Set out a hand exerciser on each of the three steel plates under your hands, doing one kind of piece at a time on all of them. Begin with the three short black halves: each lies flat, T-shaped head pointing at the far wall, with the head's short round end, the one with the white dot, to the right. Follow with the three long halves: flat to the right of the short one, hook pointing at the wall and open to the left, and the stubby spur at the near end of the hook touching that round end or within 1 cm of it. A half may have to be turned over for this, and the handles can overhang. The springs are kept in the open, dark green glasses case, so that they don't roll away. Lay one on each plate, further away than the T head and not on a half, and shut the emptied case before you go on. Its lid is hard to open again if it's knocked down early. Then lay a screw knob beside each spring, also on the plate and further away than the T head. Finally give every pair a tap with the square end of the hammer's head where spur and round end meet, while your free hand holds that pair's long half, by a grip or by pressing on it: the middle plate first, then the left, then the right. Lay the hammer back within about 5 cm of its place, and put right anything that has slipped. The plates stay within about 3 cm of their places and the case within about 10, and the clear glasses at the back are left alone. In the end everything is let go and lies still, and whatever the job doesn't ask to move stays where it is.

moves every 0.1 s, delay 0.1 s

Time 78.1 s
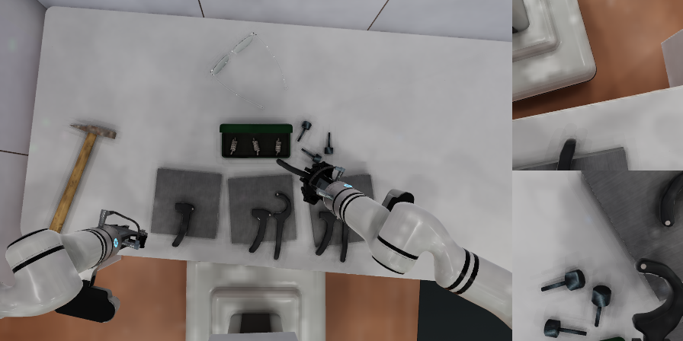C586 R522702263472591530464519409017e593618215 L434695233500600501403500526028e390603207

R479498491505481500490
R478497491505481500490
R477497491505481501490
R478498491505481501490
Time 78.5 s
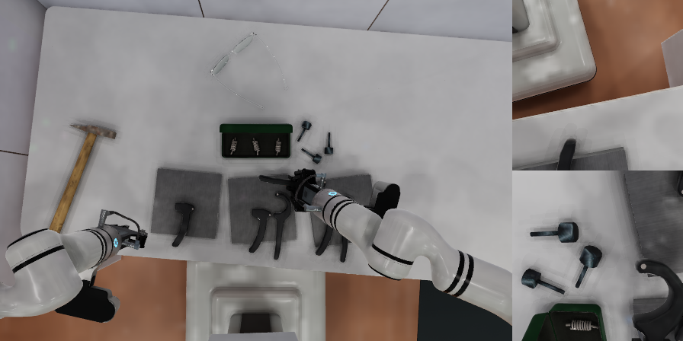C586 R514702259464589527490526404017e592616218 L434695233500600501403500526028e390603207

R478499492504481500490
R479499494504481500490
R477498494505481500490e491495511
R478498494505481500490e490496511
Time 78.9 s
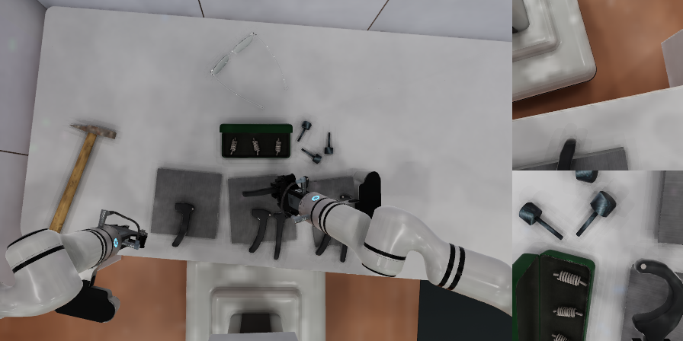C586 R506702256458588522517532407017e590614222 L434695233500600501403500526028e390603207

R477498492504480500490
R477498492504481500490
R476498493504481499490
R476499492504481499490
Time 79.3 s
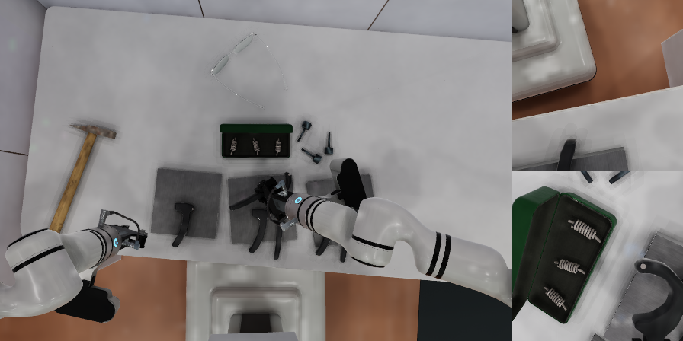C586 R497702253454588514543536417017e584611228 L434695233500600501403500526028e390603207

R476498492504481499490
R477499491504481498490
R476498491504481498490
R476498490504480498490
